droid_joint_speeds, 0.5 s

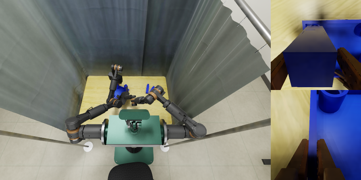R joints 3 136 92 63 123 18 -142, 407 182 23, 25 62 -75, 93 -37 0, 6. L joints -141 -130 84 -65 33 118 10, 552 195 119, 0 1 -100, -39 -92 -1, 41. Camera -133 2 1233, 48 -1 -88, 0 -100 1

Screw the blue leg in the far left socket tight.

[0.00, 0.00, 0.00, 0.00, 0.00, 0.00, 0.00, 1.00, 0.06, 0.07, 0.18, -0.05, -0.17, 0.03, 0.79, 0.79]
